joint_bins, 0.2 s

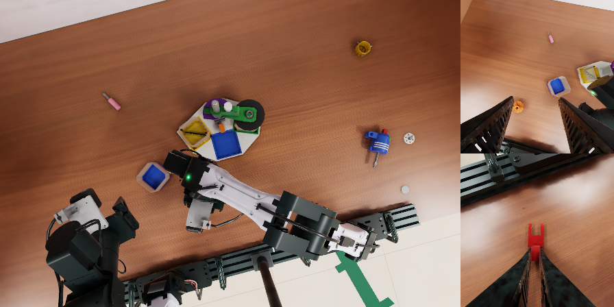R joints 52 132 94 -61 -37 -107, 163 122 16, -55 26 -79, 42 91 0, 12. L joints 10 56 57 -57 -2 -1, 243 299 215, 56 12 -82, 21 -98 0, 69. Camera 263 22 888, 4 -1 -100, -26 -97 0

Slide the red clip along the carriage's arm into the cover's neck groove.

127 122 133 123 128 128 0 128 128 128 128 128 128 186
